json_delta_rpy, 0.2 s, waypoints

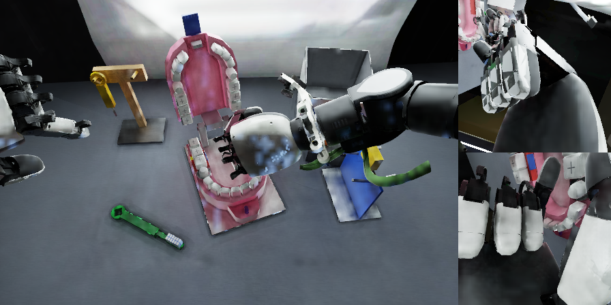R 511 15 64, 34 10 -94, 31 -95 1, 30, tips 39 99 69, 40 46 76, 25 72 4, 39 72 -9, 54 69 -26. L 405 274 206, 0 -39 -92, 34 -87 36, 54, tips 28 -110 72, 31 -32 74, 17 -69 6, 32 -69 -7, 46 -70 -20. Camera 180 42 485, 59 3 -81, -1 -100 -5

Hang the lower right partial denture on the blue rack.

{"right": {"position": {"x": 0.8, "y": 2.8, "z": -6.4}, "rotation": {"roll": -0.1, "pitch": 0.2, "yaw": 0.2}, "grip": 0.35, "thumb": {"thumb_x": 0.0, "thumb_y": -0.3, "thumb_z": -0.1}, "index": {"index_x": 0.0, "index_y": 0.3, "index_z": -0.1}}, "left": {"position": {"x": 0.2, "y": 0.0, "z": 0.3}, "rotation": {"roll": 0.0, "pitch": -0.1, "yaw": 0.0}, "grip": 0.61, "thumb": {"thumb_x": 0.0, "thumb_y": 0.2, "thumb_z": 0.0}, "index": {"index_x": 0.0, "index_y": -0.2, "index_z": -0.1}}}
